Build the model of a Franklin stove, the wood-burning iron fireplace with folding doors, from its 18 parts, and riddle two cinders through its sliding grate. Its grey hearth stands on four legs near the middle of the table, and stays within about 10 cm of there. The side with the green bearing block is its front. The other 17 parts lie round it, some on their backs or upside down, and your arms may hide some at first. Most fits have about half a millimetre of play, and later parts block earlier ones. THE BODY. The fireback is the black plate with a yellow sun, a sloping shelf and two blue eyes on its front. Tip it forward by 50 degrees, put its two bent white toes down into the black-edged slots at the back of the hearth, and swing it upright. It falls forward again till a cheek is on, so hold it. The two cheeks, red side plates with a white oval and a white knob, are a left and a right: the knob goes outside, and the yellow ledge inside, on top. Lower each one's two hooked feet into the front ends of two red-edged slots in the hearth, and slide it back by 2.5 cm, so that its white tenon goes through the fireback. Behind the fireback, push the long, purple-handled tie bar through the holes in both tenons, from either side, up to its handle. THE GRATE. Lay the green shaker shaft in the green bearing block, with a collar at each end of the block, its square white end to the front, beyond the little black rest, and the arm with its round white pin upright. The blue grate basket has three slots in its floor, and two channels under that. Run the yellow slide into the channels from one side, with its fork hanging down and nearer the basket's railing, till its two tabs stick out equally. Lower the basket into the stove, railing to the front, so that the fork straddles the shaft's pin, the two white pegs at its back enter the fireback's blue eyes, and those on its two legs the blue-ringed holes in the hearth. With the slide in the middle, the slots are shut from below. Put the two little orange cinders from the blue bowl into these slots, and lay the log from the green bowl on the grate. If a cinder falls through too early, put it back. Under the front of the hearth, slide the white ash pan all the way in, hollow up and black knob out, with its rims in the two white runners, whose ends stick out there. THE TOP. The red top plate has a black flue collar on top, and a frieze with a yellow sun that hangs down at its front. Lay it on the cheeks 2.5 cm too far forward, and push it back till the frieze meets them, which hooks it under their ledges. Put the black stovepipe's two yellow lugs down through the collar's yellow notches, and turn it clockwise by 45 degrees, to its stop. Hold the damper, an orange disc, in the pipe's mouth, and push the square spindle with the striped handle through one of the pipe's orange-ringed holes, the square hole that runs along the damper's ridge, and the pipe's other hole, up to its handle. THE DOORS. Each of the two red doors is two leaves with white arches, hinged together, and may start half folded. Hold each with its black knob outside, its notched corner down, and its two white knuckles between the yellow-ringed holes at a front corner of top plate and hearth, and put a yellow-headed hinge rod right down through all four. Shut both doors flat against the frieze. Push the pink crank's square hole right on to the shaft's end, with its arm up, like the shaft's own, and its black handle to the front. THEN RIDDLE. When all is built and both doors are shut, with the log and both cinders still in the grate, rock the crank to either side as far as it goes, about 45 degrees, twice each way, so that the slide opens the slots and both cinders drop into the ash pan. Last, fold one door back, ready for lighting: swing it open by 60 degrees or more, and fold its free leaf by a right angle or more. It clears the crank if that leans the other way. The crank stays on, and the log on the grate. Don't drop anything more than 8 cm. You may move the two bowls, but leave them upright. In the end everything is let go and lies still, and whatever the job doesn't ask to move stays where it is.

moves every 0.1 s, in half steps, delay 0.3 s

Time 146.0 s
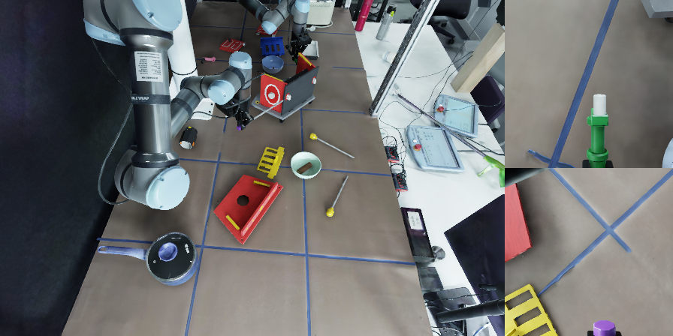C555 R488713455499600499434500575019 L563739618501600499404500473015

R505498508
R507498509
R511498511
R511500509
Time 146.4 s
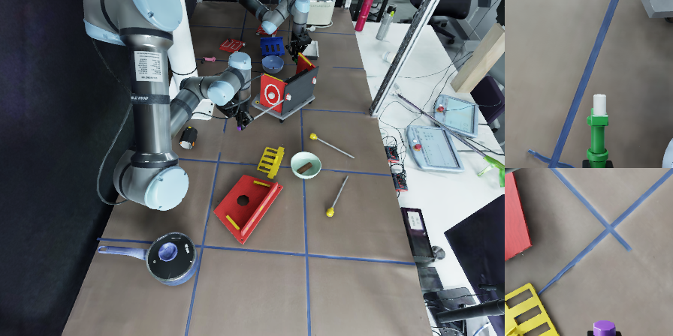C555 R488713455500600500434500575019 L563739618501600499404500473015

R513500509
R513500509
R515500509
R515500509
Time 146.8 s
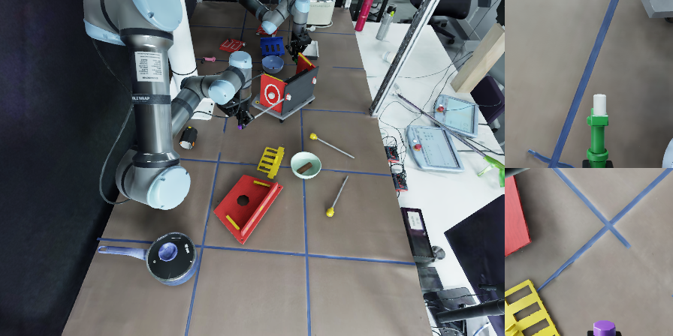C555 R489713456500600500433500575019 L563739618501600499404500473015

R515500509
R515500511
R513500511
R513500511
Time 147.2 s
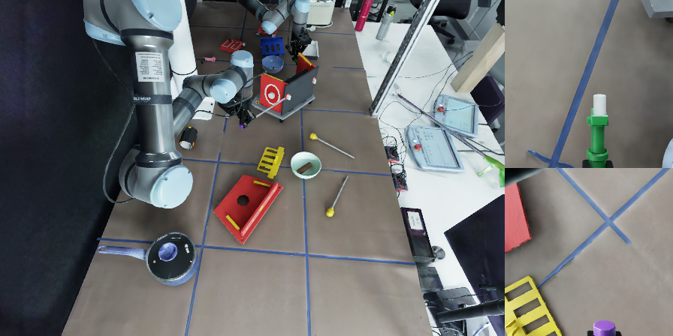C555 R490713457500600500434500575019 L563739618501600499404500473015

R513500509
R511500507
R511500507
R510500505
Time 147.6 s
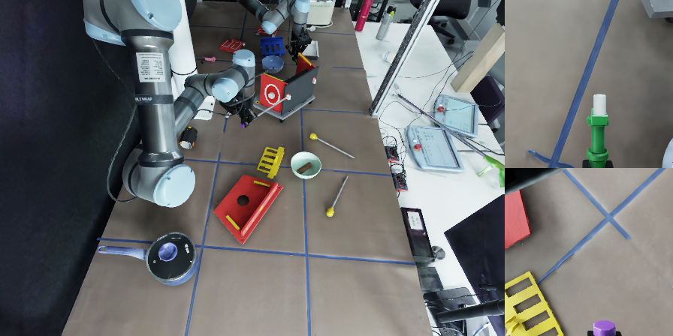C555 R492713459500600500434500575019 L563739618501600499404500473015

R508500505
R508500505
R508500505
R508500505
